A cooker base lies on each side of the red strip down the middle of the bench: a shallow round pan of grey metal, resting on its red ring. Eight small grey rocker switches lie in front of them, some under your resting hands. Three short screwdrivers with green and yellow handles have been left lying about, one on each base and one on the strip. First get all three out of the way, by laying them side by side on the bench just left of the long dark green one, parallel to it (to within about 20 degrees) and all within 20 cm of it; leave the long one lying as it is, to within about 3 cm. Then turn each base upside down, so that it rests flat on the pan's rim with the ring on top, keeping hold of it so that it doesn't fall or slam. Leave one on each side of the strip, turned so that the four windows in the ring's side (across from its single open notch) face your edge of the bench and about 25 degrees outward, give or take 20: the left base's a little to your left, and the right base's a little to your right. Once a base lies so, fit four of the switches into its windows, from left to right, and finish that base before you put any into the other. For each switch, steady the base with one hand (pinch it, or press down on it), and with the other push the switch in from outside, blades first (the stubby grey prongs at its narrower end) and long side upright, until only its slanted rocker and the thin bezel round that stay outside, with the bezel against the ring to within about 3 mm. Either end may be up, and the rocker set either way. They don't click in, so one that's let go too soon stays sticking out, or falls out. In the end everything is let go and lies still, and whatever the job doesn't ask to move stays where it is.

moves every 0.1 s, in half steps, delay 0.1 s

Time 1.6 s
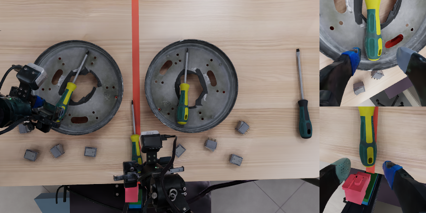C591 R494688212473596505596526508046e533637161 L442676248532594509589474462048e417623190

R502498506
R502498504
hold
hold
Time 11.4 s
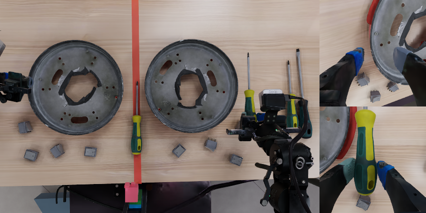C591 R568682244496593535600502505030e564627172 L424675263526594521596478484039e420620199

R623538486498496496490
R589548490
R558552501
R522550505
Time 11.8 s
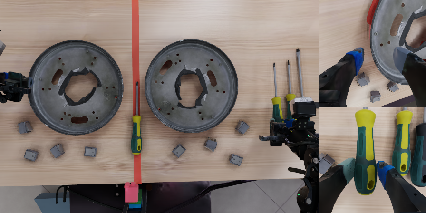C591 R587692241498594534600500507030e568624175 L424675263526594521596478484039e420620199

R508542510
R493526512
R494512510
R498502510502498500514
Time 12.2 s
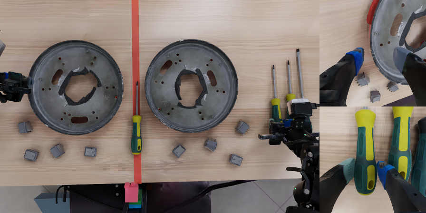C591 R588699241498594534600500506030e567625179 L424675263526594521596478484039e420620199

R498498508502498500509
R498496506502498500507
R498496504
R500482504
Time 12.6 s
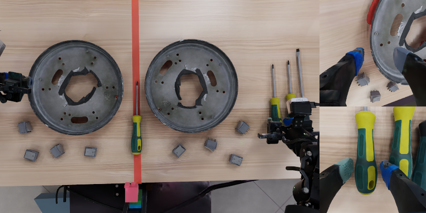C591 R588699241498594534600500506038e567625179 L424675263526594521596478484039e420620199

R498468506e519484487
R488452493500500500508e524478467
R483442479496498496508
R446460457492498500505
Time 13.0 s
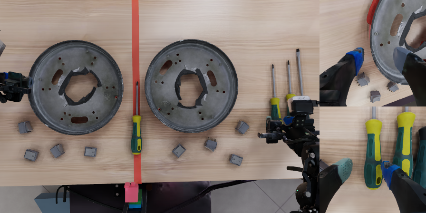C591 R584691242497594535600501506045e569623174 L424675263526594521596478484039e420620199

R417482444490498502500
R387498443488498505500
R370506448486500509500
R362506462488500509500
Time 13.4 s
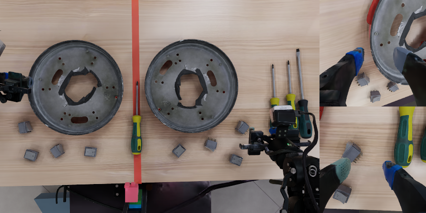C591 R566688233496596528600503505046e567624166 L424675263526594521596478484039e420620199

R359502471488498509500
R355500477487498511500
R355496483491500512500
R356494487492500510500
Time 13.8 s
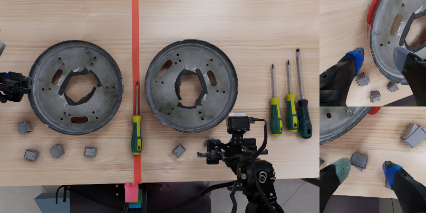C591 R540689227492598519600507503046e559630165 L424675263526594521596478484039e420620199

R355494485491500512500
R354494491491500512500
R356494491491500512500
R362494506491500512500
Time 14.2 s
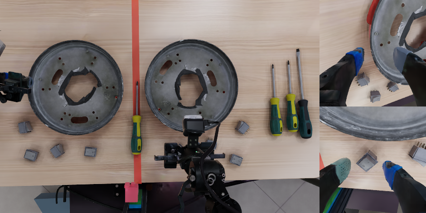C591 R514689223488599512599512502046e548636170 L424675263526594521596478484039e420620199

R369494516492502510500
R401492525496502508500
R427490523498500508500
R465494514
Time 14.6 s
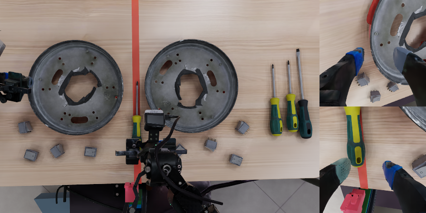C591 R495689225483598507599517500046e536639177 L424675263526594521596478484039e420620199

R486496507
hold
hold
hold
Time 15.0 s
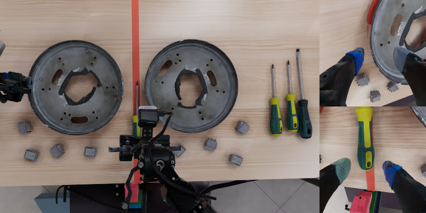C591 R493689226483598507598517500046e534639177 L424675263526594521596478484039e420620199

R496516502508502498500
R492532502516502499500
R486548493518502501500
R485558487518502501500
R487546483508502500500
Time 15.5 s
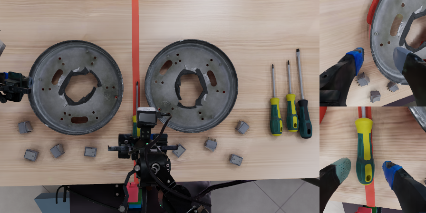C591 R492696229484596523599516500046e532639174 L424675263526594521596478484039e420620199

R491532482
R494514494498500502460
R496504498498500502460
R498500500500500502468
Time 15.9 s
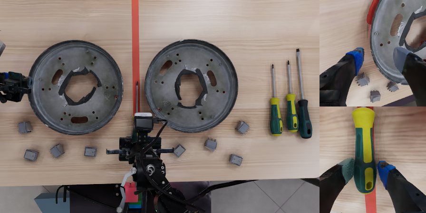C591 R491700227485596522599516500029e531639172 L424675263526594521596478484039e420620199

R498500500500500502471
R498500498500500502471
R498500498500500502471
R500486500
